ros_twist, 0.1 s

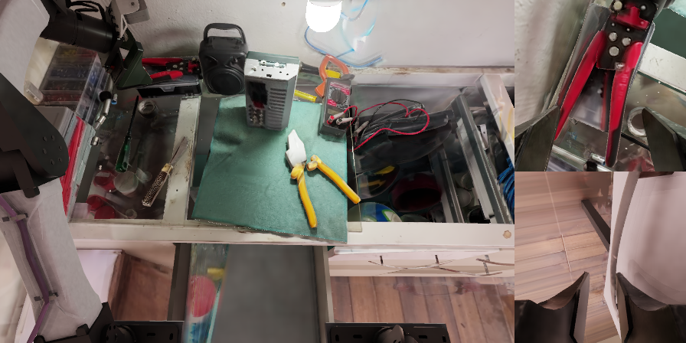R -139 -31 -117, 32 15 -94, 95 -1 32, 28. L 552 253 98, 38 -61 -69, -90 -41 -13, 87. Camera 77 -7 568, 41 1 -91, 1 -100 0

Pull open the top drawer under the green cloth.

right_twist: {linear: {x: -0.033, y: -0.018, z: 0.085}, angular: {x: 0.00, y: 0.00, z: 0.00}}
right_gripper: {position: 0.028}
left_twist: {linear: {x: -0.002, y: -0.014, z: 0.008}, angular: {x: -0.02, y: -0.01, z: -0.03}}
left_gripper: {position: 0.087}
